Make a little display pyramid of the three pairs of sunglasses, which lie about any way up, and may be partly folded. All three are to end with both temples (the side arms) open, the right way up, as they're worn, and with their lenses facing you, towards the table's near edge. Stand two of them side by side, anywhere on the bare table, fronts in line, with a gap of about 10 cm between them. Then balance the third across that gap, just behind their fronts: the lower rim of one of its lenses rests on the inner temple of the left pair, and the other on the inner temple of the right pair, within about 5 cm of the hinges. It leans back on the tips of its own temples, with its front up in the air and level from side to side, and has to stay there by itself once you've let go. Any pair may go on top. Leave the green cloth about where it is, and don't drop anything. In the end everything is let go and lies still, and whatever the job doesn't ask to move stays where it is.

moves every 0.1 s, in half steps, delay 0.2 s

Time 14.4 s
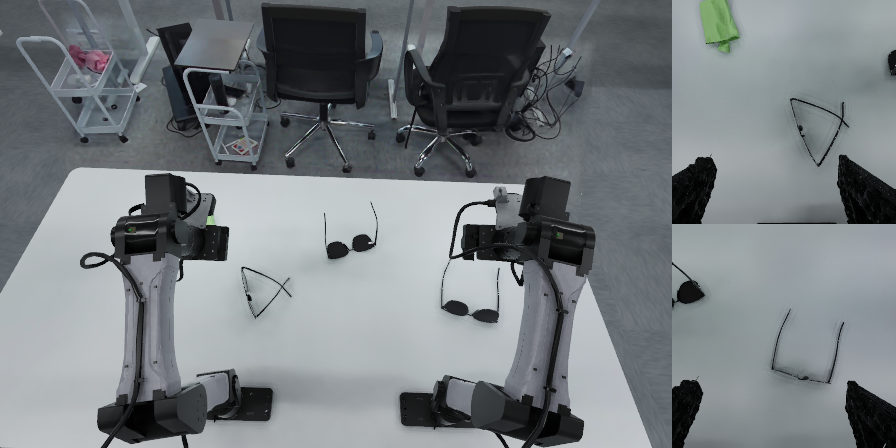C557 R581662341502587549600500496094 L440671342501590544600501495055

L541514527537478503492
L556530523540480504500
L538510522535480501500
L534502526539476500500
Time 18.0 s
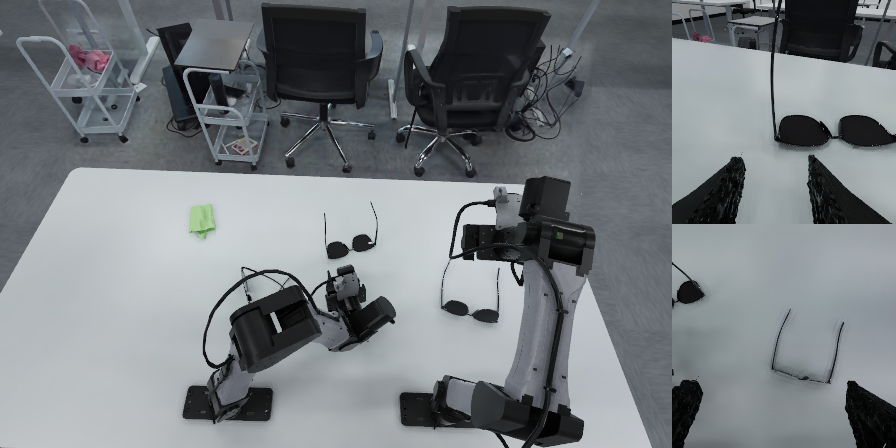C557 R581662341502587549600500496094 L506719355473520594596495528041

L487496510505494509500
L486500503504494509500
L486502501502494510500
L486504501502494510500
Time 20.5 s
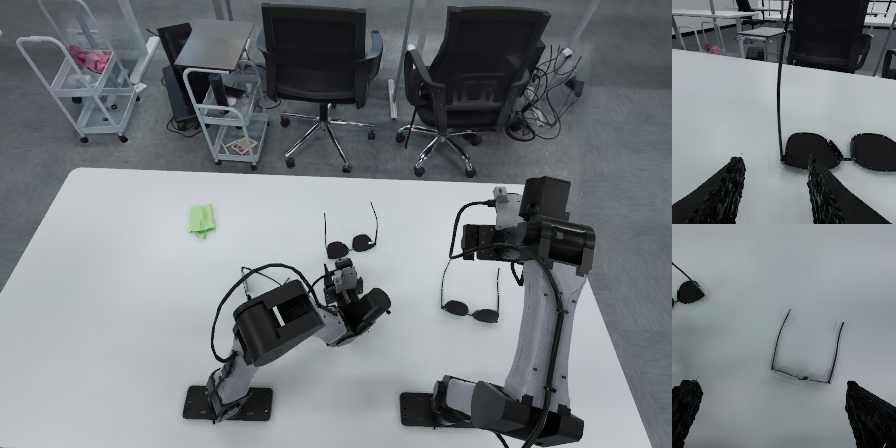C557 R581662341502587549600500496094 L502718360468516593594499533041

L504504537498510494500
L510506531498512494500
L512506530500512494500
L511504528500512494500
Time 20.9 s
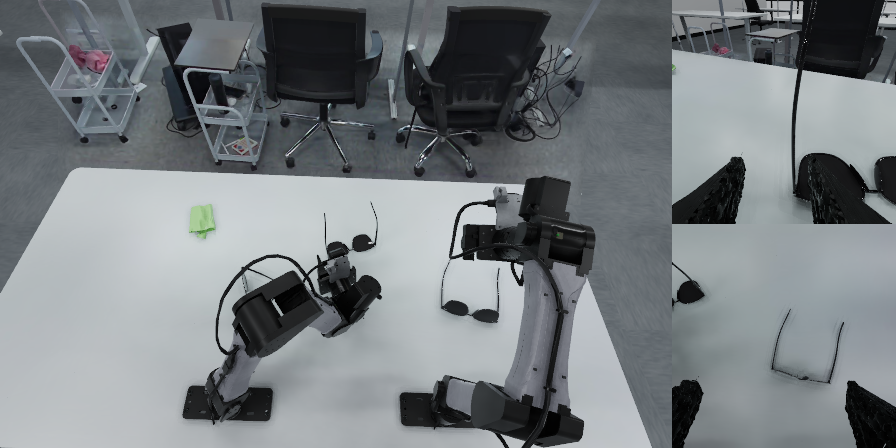C557 R581662341502587549600500496094 L498718367465516592593499536041

L514500525500512494500
L516500524502512493500
L517500521502512493500
L518500523502512493500
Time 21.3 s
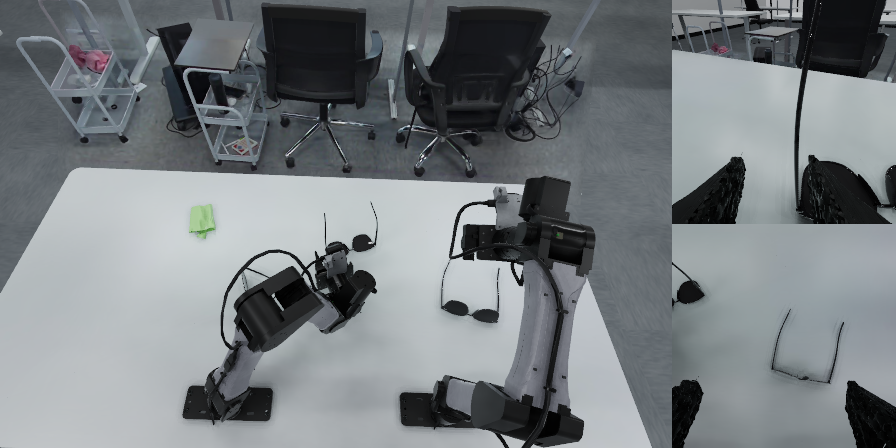C557 R581662341502587549600500496094 L496719370465517592593500536041

L518496525502512493500
L519494522502512493500
L522494517502510493500
L525492514503510490500
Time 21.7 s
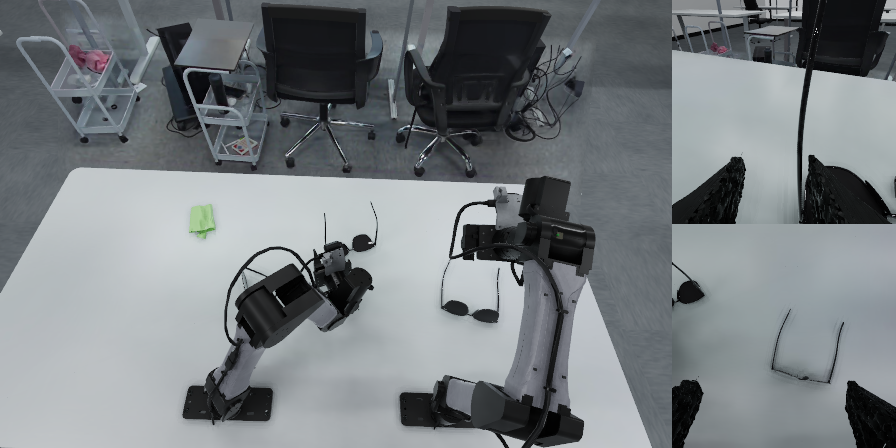C557 R581662341502587549600500496094 L495720372465517592593501536041

L526490511503510490500
L524492512503510490500
L523492510503510490500
L523492510503510490500
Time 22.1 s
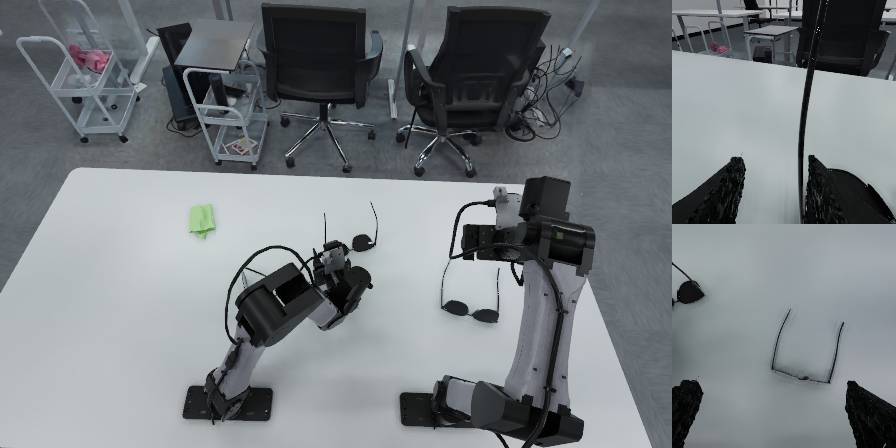C557 R581662341502587549600500496094 L495720372465517592593501535041

L523492510503510490500
L523492510503510490500
L523492510503510490500
L521492509503510492500
L516492507502506495500
L510494505
L505496502
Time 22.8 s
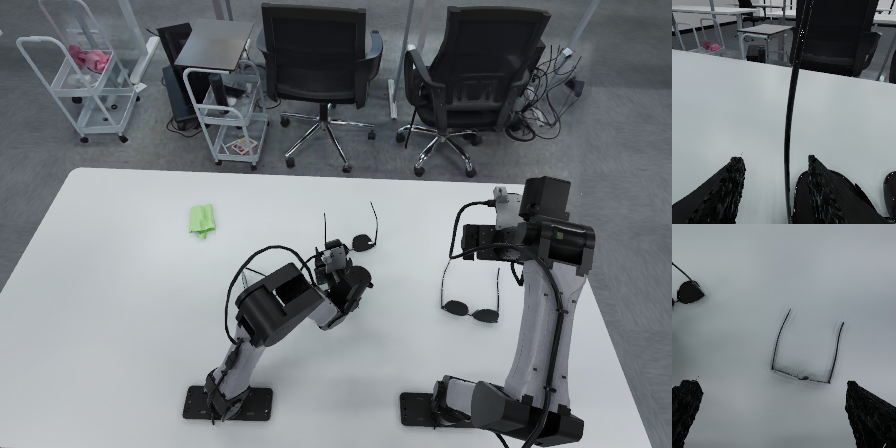C557 R581662341502587549600500496094 L497720373468518593595498532041

L505498502
hold
hold
L502500499500502500494
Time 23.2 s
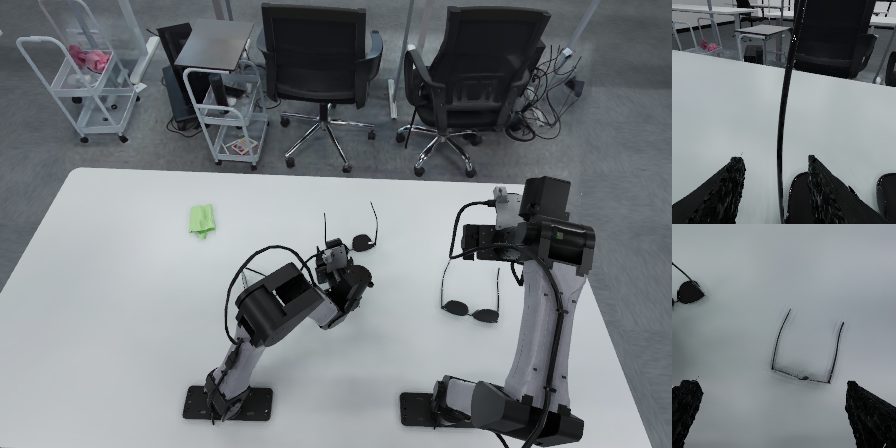C557 R581662341502587549600500496094 L498719374469518594595497532041

L502500499500502500494
L502500499500502500488
L500500500500502500488
L500500500500500500488
L499500498501500502488
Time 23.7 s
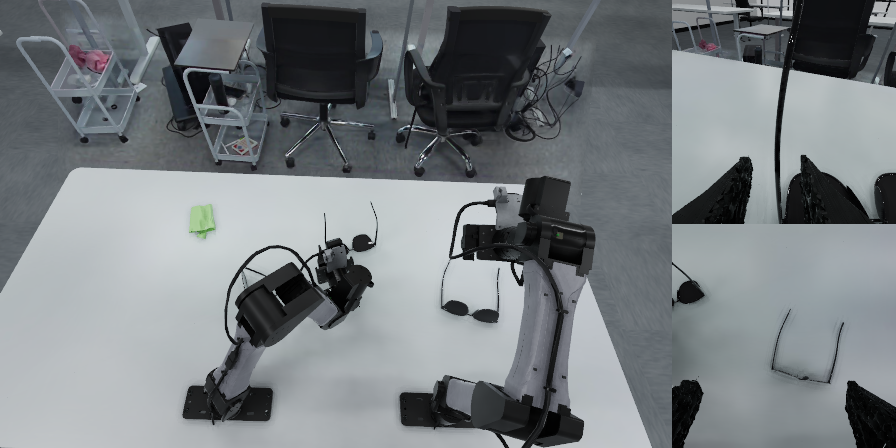C557 R581662341502587549600500496094 L498719374470518594595496531029

L499500498501500502488
L499500498501500502490
L497502499500500500492
L497502499500500500494
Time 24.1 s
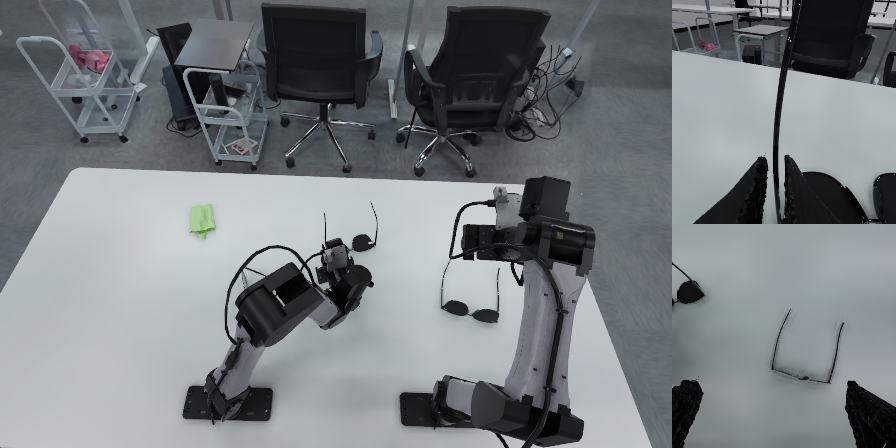C557 R581662341502587549600500496094 L498719374470518594595496531012

L499502498500500500495
hold
hold
hold
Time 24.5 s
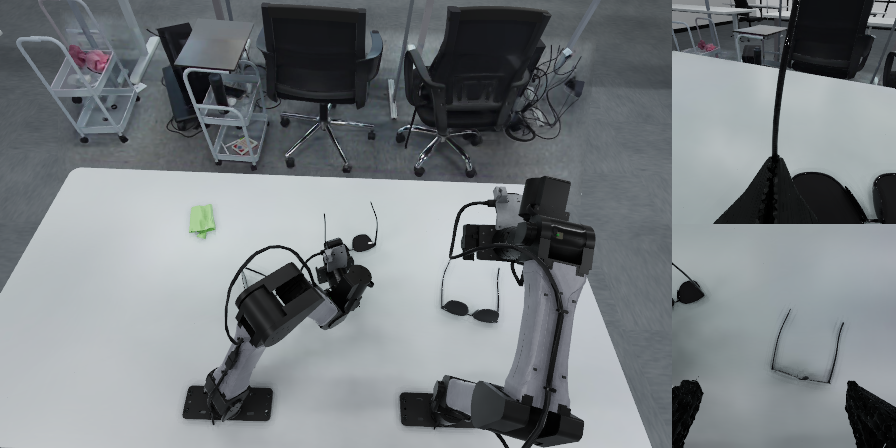C557 R581662341502587549600500496094 L498719374470517594595496531002

L497502499500500500504
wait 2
R503506501497496499500 L497494499
R505510502497492497500 L497486499
R508524503491482493494 L500468500
R513538506484472491494 L501448502498500501500
R520556507479462489488 L507432512491504505500
R522566507474456489488 L513416523487508505500
R518568502475448490488 L520424535477514507500
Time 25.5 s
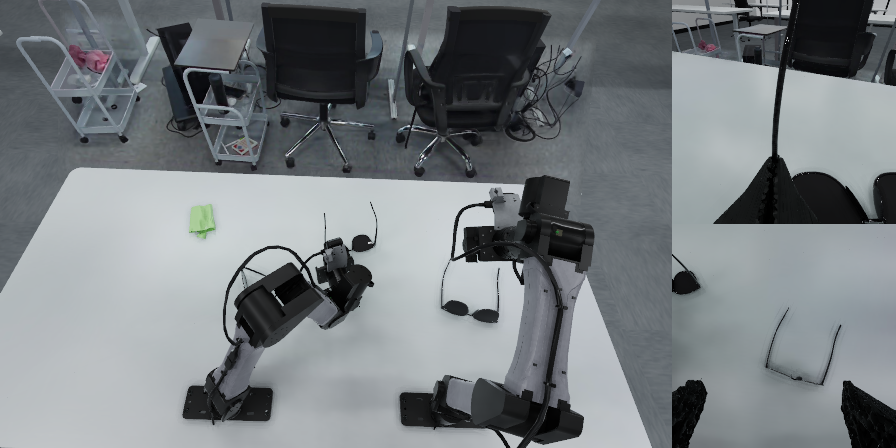C557 R582664342502589546600496504086 L498718374470518594595498531002

R514564499476444494488 L520442540466518513500
R515564494478442498488 L513462534455520515500
R512564493477440500488 L506472526446522517500
R508566488477438502488 L495470508443522514500
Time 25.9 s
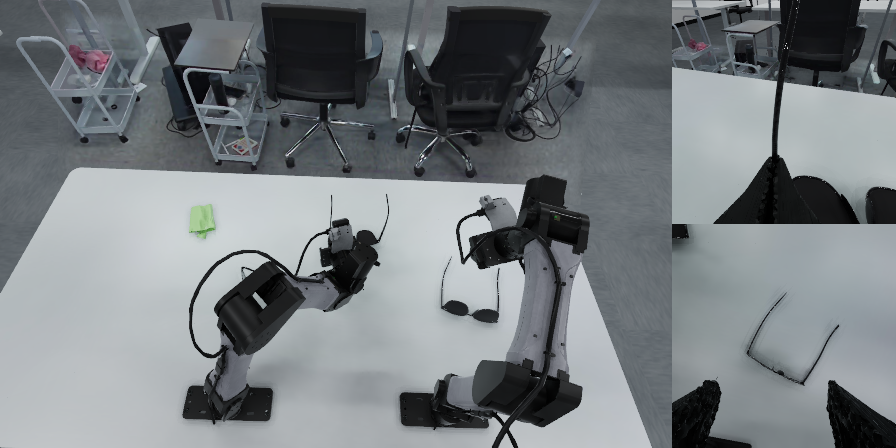C557 R588674343499594533595491530066 L503707382476528593597505524002

R505566485479438506488 L487464494440522511500
R503566480480438510488 L475458473438518507500
R505564479481438512488 L467454459438516505500
R502564478482438515488 L455450440436514501500
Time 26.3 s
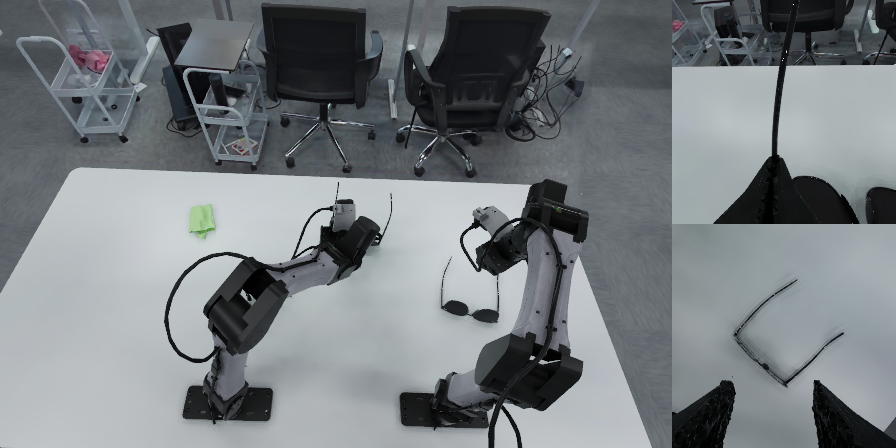C557 R592684342493597523583493555048 L503704387482551584598516511002

R500562477483438517490 L447446424435510499500
R496560474485440521495 L439442410437508497500
R495556470488440524500 L437440398438506496500
R488542470490454523500 L447452409452504497500
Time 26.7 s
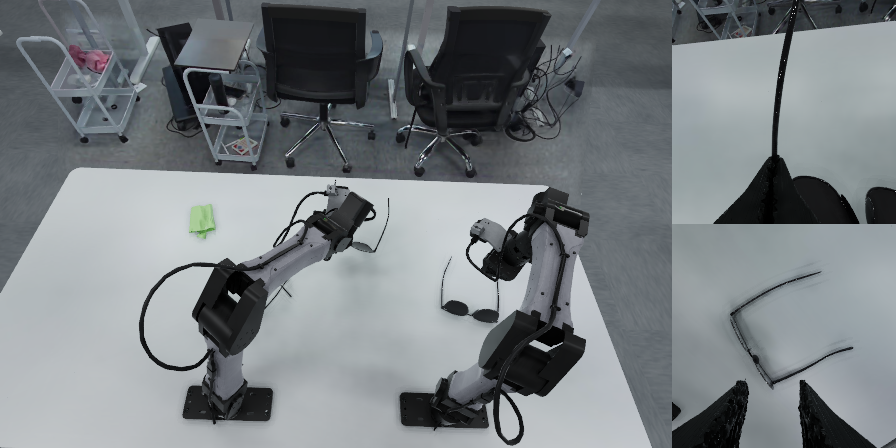C557 R595692341487598514567498574034 L499699383486570570598518501002

R481546469487458527500 L452468403451500495500
R477552468484458530500 L456482399448500494500
R469564465479464534500 L463508399443496490500
R464568462475472535500 L469528403442494488500
